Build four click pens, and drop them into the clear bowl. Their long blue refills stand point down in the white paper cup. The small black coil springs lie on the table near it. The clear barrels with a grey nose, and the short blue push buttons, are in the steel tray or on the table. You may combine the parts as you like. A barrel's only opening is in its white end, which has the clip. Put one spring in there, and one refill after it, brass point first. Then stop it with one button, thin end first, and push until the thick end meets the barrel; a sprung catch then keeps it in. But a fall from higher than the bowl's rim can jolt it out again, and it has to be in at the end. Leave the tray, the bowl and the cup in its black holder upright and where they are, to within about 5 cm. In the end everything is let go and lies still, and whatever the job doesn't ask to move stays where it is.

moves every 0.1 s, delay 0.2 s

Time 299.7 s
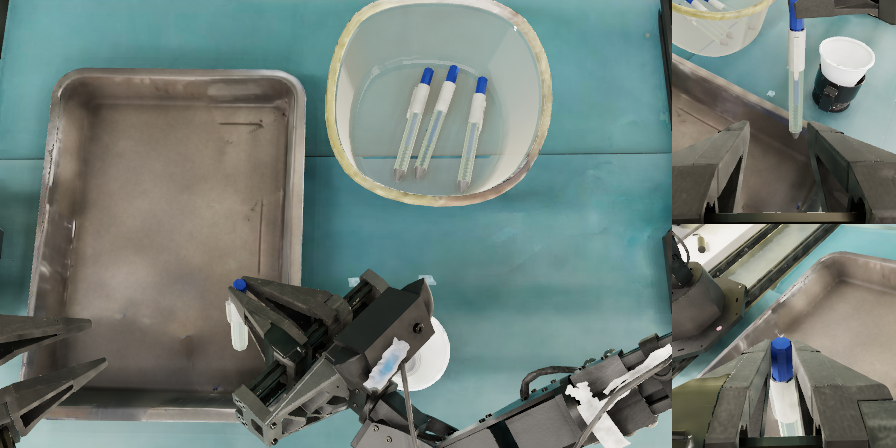C575 R482646285427529562569530566010 L448647268585534540547486413031

R522507538491502490490 L488500502503500501500
R515507525494501493490 L492501501503500501500
R515508526492503494490 L496502501503501501500
R518509528489504494490 L498503500
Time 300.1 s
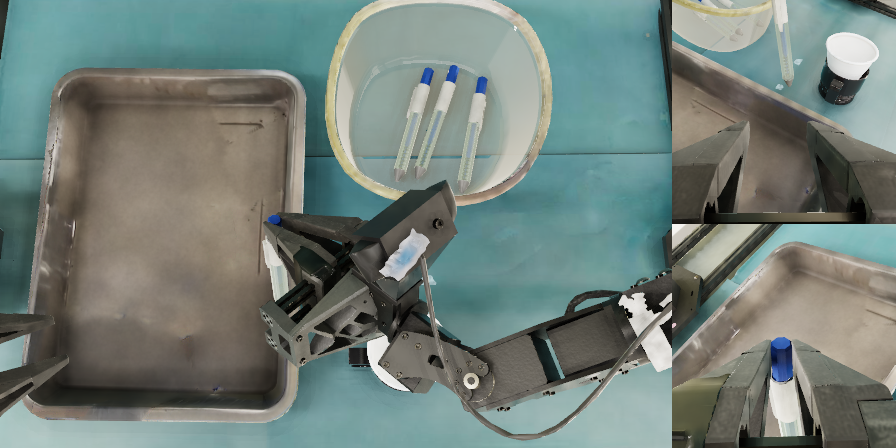C575 R488645296431539561572529563010 L444646268585534541547487413031

R521509534487505494490 L499503500
R522508538485507495490 L499503500
R522509537483508496490 L499503500
R518510528486507497490 L500503500
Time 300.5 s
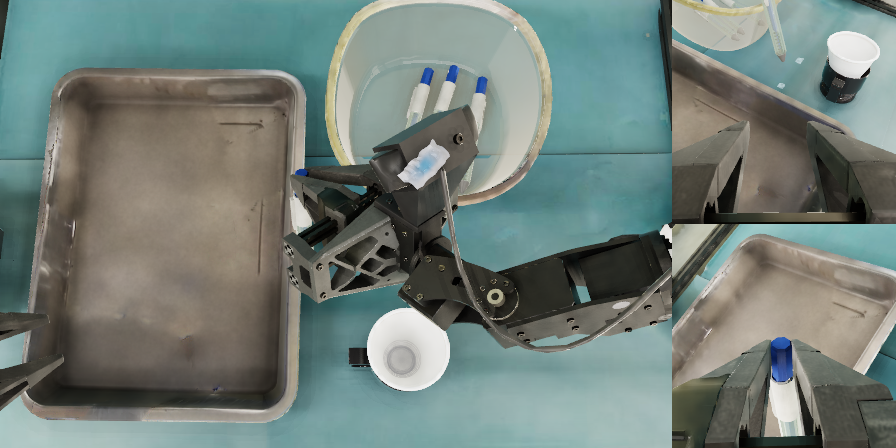C575 R494645307437550559577534554010 L444646268585534540547487413031

R517509528485508498490 L500502500
R518511529483510499490
R513510521487508499490
R513510523487509499490
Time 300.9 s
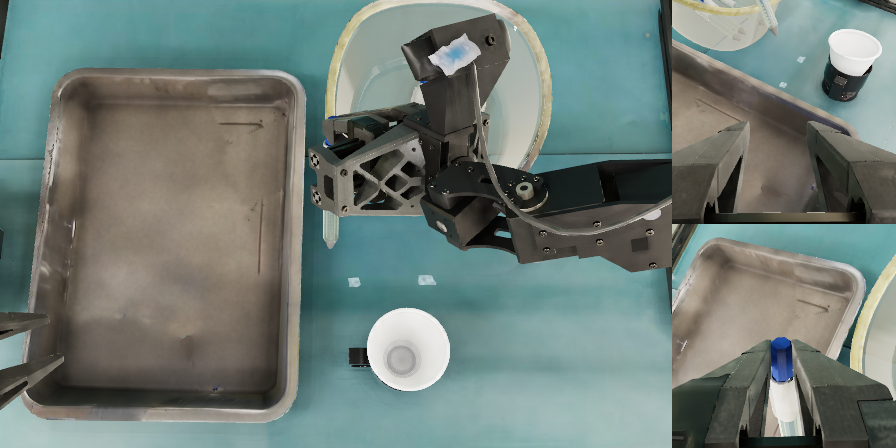C575 R501644320444562555583542537010 L444647268585534541546489412031

R514510523485510499490
R517508531482514501490
R517505534481516501490
R516502534482516501490
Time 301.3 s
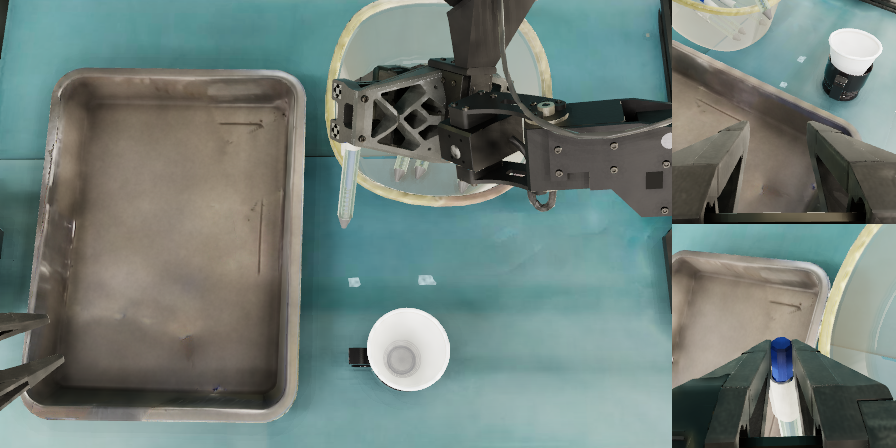C575 R507646328450570551586546521010 L444647268585534541546489412031

R516501534482516501490
R509502522488510501490
R508503523489509500490
R509504525488510498490
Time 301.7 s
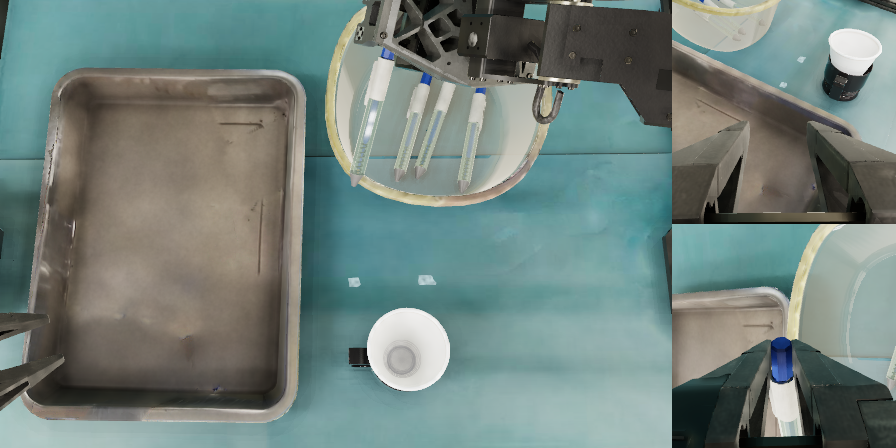C575 R515645340459579545588548495010 L444647268585534541546489412031

R509505526489510498490
R511517528489508494490
R510525527488505490490
R506524520490503492490
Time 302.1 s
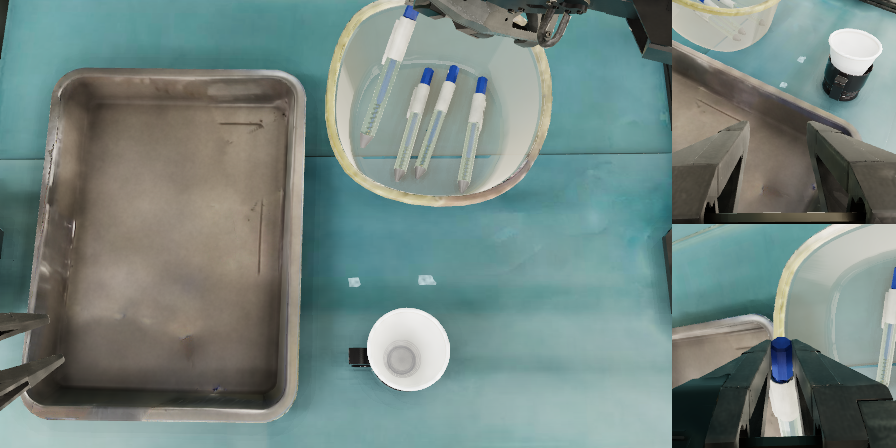C575 R519645348466585541588544483010 L444647268585534541546489412031

R503530516491500491490
R500537511491496489490
R499545506491494487490
R498547504492493488490
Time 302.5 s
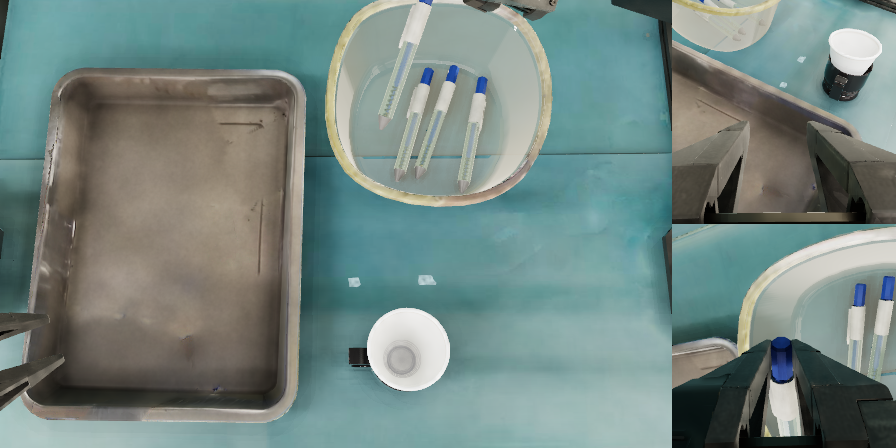C575 R523653354477592532593530480010 L444647268585534541546489412031

R497548502492492488490
R496545501493493489490
R496534501494496493490
R496529501495496494490
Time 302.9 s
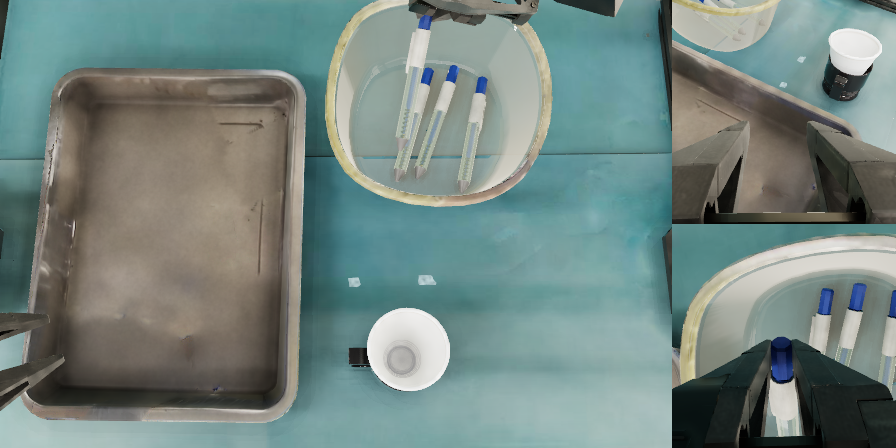C575 R524667355489597523598514488010 L444647268585534541546489412031

R497527501495496495490
R497527500495497495490
R497523501496498496490
R497519501496499497490
